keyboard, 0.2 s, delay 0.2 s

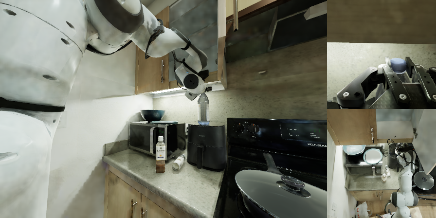R 297 -182 753, 50 -7 86, 86 0 -50, 32. Camera 359, 0 -6 100, 100 -1 0

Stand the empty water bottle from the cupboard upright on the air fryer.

> a1 x32
